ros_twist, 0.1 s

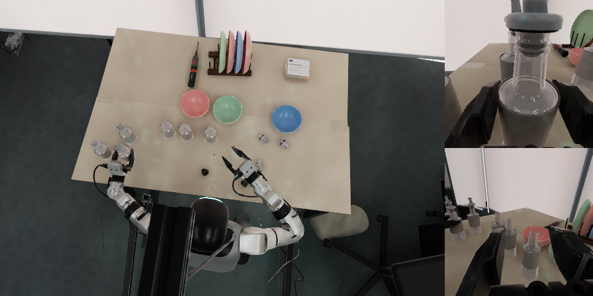R 293 -20 232, 60 79 8, 79 -61 3, 44. L 281 402 99, 100 -1 0, -1 -100 2, 53. Camera -32 -43 1367, 29 4 -96, 15 -99 0

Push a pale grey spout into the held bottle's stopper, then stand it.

right_twist: {linear: {x: 0.000, y: 0.000, z: 0.000}, angular: {x: 0.00, y: 0.00, z: 0.00}}
right_gripper: {position: 0.044}
left_twist: {linear: {x: 0.000, y: 0.000, z: 0.000}, angular: {x: 0.00, y: 0.00, z: 0.00}}
left_gripper: {position: 0.046}
